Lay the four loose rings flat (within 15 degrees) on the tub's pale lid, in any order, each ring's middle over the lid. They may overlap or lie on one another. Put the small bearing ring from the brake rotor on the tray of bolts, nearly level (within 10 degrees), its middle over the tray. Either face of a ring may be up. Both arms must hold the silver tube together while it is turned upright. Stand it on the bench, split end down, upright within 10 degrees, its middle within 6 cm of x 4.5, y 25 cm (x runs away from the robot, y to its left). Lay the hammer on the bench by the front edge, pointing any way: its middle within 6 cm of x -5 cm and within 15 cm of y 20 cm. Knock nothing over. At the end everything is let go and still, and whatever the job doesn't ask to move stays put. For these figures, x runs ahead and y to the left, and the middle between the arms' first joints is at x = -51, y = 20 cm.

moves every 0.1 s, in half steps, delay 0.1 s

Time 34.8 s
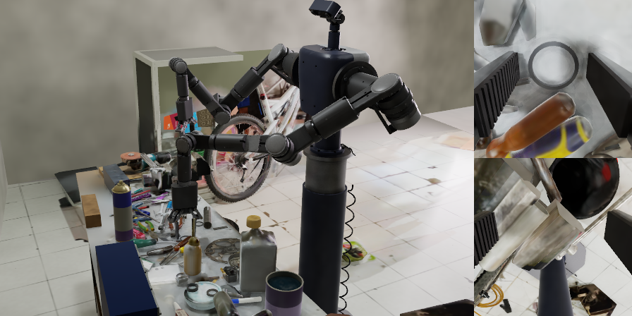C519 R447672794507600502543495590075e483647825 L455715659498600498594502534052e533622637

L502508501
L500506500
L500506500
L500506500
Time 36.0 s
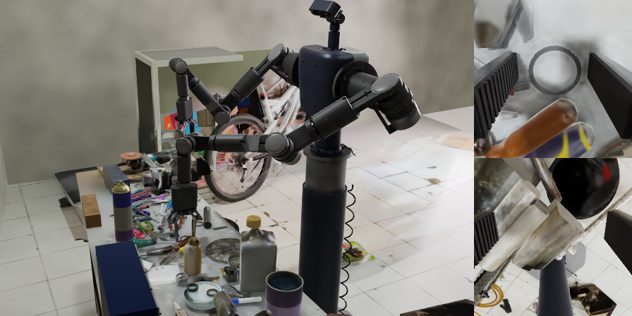C519 R447672794507600502543495590075e483647825 L454716659498600498594502534054e533621638

L503494497
hold
hold
hold
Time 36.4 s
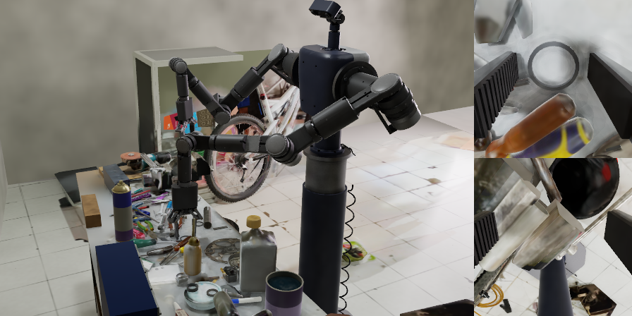C519 R447672794507600502543495590075e483647825 L455715659498600498594502534054e534622637

L503504499
L503506499
L500506500
L500506500
L500504500
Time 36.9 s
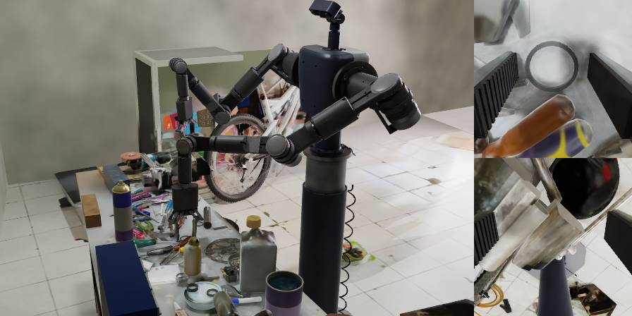C519 R447672794507600502543495590075e483647825 L455716659498600498594502534054e534622637

L500504500
L500506500
L500500500
L500500500
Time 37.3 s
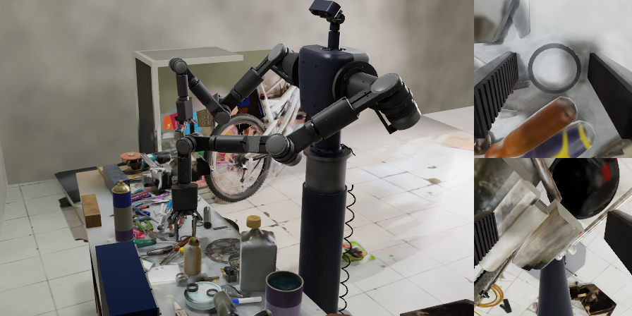C519 R447672794507600502543495590075e483647825 L454716659498600498594503534054e534622638

hold
hold
hold
hold
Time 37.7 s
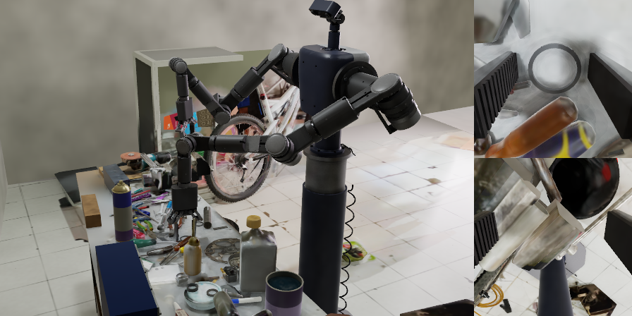C519 R447672794507600502543495590075e483647825 L454716659498600498594503534054e534622637

L502498501
L502496501499500502500
L502498501499500502495
L503502499500500500495
L500502500500500500492
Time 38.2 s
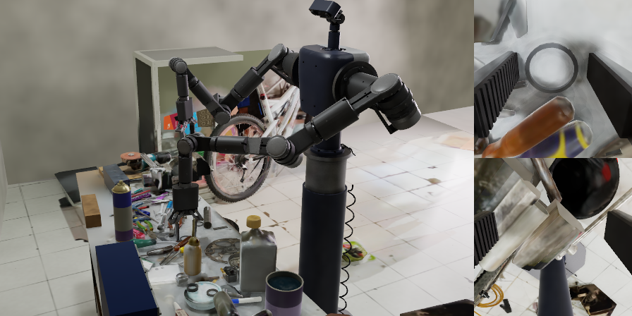C519 R447672794507600502543495590075e483647825 L455716659498600498594503534049e534623636

L500500500500500500492
L500500500500500500492
L498500499500500500492
L499500497500500500492
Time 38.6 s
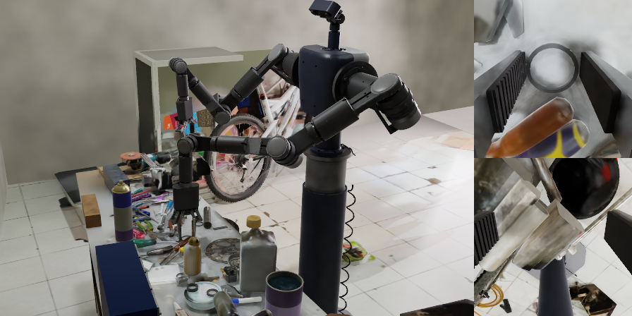C519 R447672794507600502543495590075e483647825 L456716660498600498594502533041e534624636

L500496500500498500492
L500500500499500502492
L500500500500500500495
L501502498500500500506
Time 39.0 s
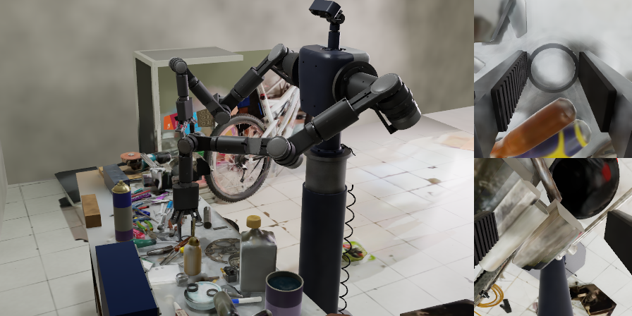C519 R447672794507600502543495590075e483647825 L455716659497600498594503534040e534624636

L499488504
L497476508
L495438507
L497406503
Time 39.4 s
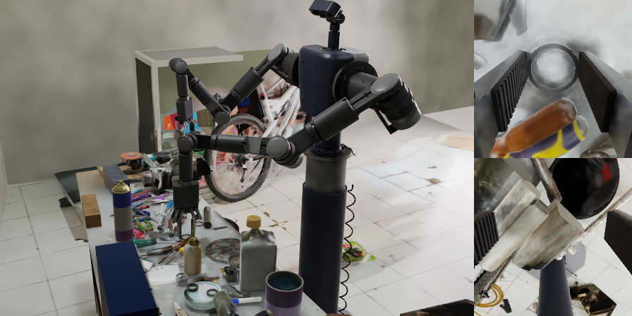C519 R447672794507600502543495590075e483647825 L456710660499600497594502534040e534622634

L494412466501492503500
L496426430501484503500
L501430411500482500500e500470430
L499428410500484500500e500462432
